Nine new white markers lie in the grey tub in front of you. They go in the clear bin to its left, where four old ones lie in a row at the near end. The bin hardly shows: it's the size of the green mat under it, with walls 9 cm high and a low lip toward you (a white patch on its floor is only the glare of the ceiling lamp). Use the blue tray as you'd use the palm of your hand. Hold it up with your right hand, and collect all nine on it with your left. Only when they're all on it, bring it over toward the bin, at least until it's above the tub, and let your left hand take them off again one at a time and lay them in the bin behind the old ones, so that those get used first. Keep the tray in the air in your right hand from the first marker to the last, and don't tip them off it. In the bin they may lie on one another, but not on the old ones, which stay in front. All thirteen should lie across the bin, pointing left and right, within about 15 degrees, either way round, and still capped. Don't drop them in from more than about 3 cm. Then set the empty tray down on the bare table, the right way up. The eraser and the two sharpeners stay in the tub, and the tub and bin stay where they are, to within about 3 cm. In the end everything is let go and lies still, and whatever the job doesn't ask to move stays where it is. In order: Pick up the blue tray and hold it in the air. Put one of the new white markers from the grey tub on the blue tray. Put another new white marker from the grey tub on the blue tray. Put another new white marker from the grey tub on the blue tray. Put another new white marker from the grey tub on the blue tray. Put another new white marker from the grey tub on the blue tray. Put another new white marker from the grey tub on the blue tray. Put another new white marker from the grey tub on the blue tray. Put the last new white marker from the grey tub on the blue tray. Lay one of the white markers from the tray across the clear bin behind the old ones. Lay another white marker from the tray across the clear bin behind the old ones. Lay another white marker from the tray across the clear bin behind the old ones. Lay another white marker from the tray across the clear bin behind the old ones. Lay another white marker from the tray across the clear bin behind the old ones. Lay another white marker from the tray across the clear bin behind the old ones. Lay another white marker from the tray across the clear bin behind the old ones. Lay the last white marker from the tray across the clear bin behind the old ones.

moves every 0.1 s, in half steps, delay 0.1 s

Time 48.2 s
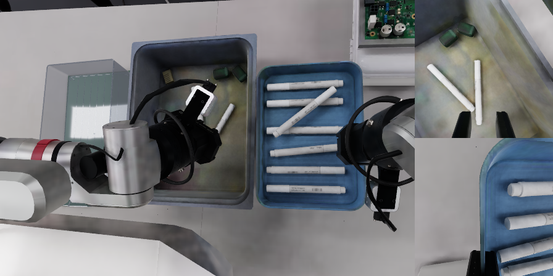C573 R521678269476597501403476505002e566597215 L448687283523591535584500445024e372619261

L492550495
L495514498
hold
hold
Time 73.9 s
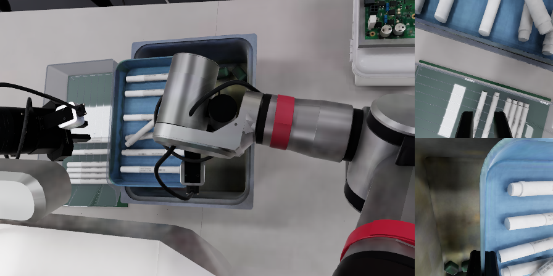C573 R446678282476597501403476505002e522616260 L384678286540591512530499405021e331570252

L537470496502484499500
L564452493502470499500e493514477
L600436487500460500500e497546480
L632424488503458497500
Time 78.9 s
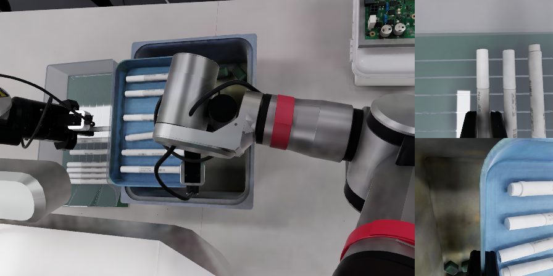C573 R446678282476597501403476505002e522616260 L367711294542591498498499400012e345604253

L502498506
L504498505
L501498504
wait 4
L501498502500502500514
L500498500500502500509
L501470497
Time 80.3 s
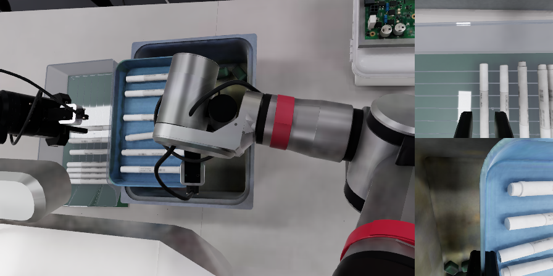C573 R446678282476597501403476505002e522616260 L371696294543590499499500400022e337592251

L563412448
L576422441
L583428442500506500500
L590436439500506500500
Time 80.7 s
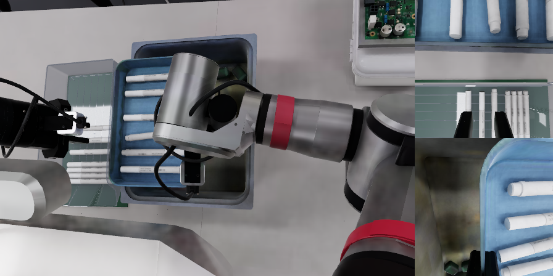C573 R446678282476597501403476505002e522616260 L385678284542591499499499400022e331575250

L592440439
L596448437
L596456437
L583474449
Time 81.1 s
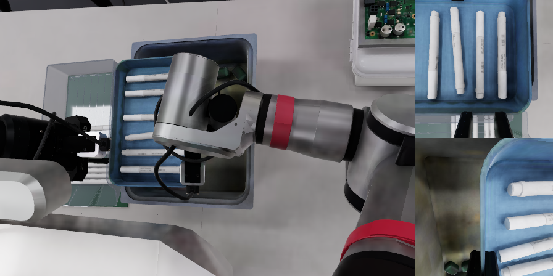C573 R446678282476597501403476505002e522616260 L405667271541591498498499400022e331572251

L568490461
L536498477e509544495
L512498491e501518491
hold
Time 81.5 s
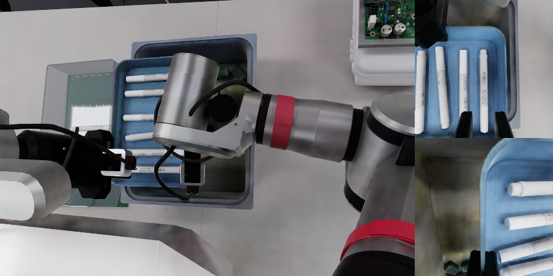C573 R446678282476597501403476505002e522616260 L416664265542591498496500400022e333581251

hold
hold
L516526496
L531550497
L528560494
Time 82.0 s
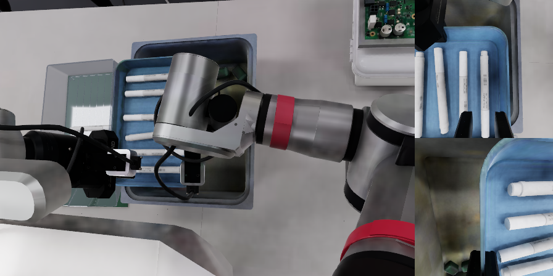C573 R446678282476597501403476505002e522616260 L417666265542591498496500400022e333584251

L518560495
L507550495
L501538497
L499520498500502500487
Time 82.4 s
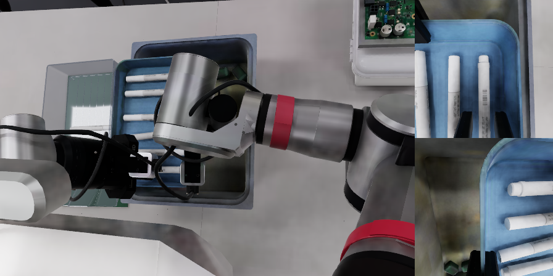C573 R446678282476597501403476505002e522616260 L421678264542591498496500400022e338595250

L501506497500502500487
L501502497500500500494
hold
hold
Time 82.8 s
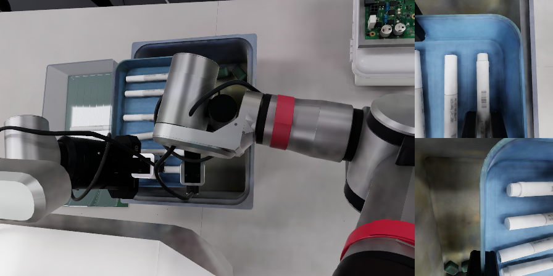C573 R446678282476597501403476505002e522616260 L422679264543590498496500400012e338596250

hold
L496464500500500500505
L493428503
L470402529
L447392546
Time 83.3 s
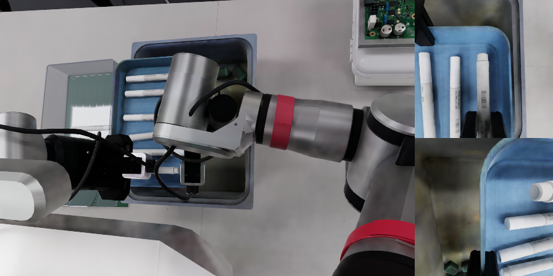C573 R446678282476597501403476505002e522616260 L420670264543590497496498400012e336588251

L423410566
L408430574
L395460583
L392480587
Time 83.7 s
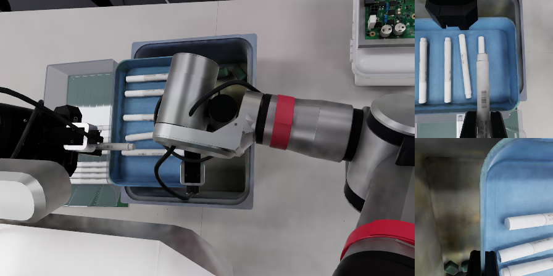C573 R446678282476597501403476505002e522616260 L403653276543590496494498400012e330563251

L394516582503494501500
L397544576501494502500
L414574561
L429594555
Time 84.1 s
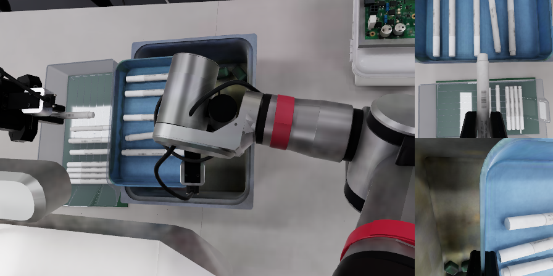C573 R446678282476597501403476505002e522616260 L381659292542591498496500400012e330561250

L449612539
L460622528
L473626519
L482628515
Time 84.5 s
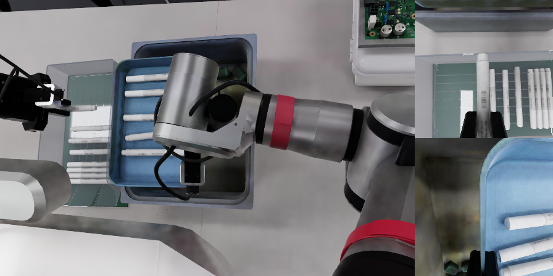C573 R446678282476597501403476505002e522616260 L370683300542591498497500400012e335583253

L494612511
L500596506
L502570506
L505550507
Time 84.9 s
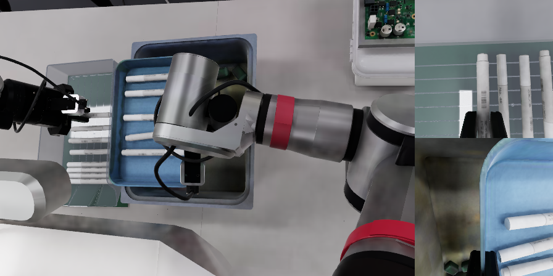C573 R446678282476597501403476505002e522616260 L368706301542591498496499400012e346602257

L504524509
L505504507
L502496506
L502496506
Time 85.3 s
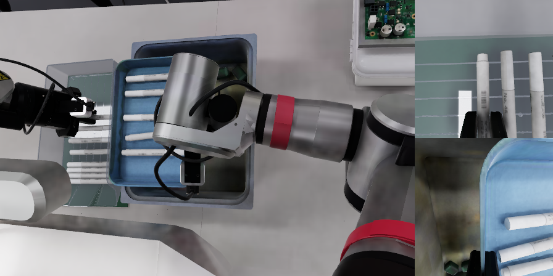C573 R446678282476597501403476505002e522616260 L368711301542591498497499400012e351607258

L502498506
L500498504
L501498504
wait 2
L501498502501498502514
L501498502501498502509
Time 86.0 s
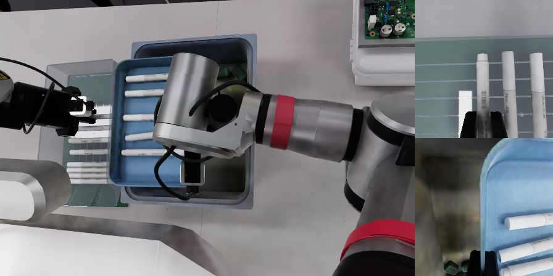C573 R446678282476597501403476505002e522616260 L368710302542591499497500400014e351606258

L498468494
L500438494
L522406500
L547388499
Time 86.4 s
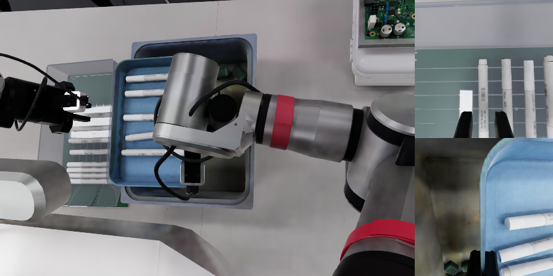C573 R446678282476597501403476505002e522616260 L370700303542591499499500400022e344599257

L573390500501504504500
L588402500501504504500
L607410504501506504500
L611420504501504504500
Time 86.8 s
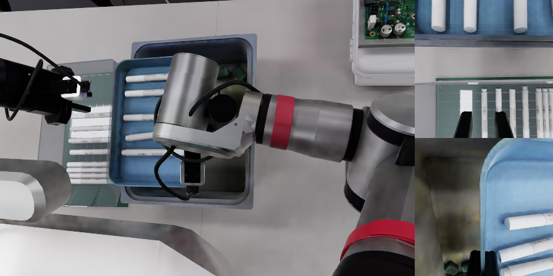C573 R446678282476597501403476505002e522616260 L383681303540591498498499400022e336584257

L621430503
L623440502501504502500
L611462500
L593480503
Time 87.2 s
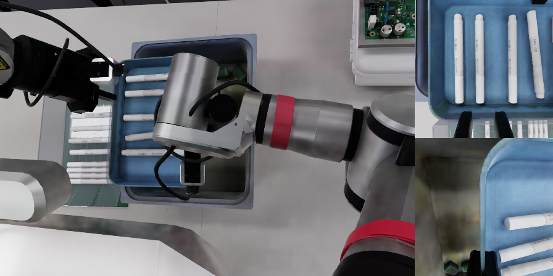C573 R446678282476597501403476505002e522616260 L409666305537593498496499400022e341582266

L548494497
L518496497
L502500495
L503500497
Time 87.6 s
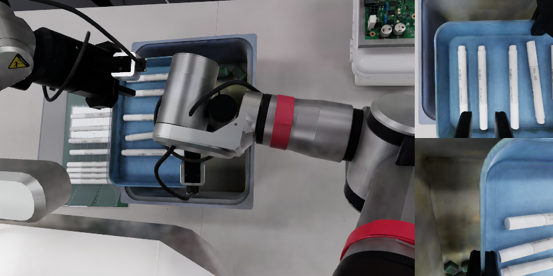C573 R446678282476597501403476505002e522616260 L417665305537593498495499400022e346585270

L503500497
L503498497
hold
hold
hold
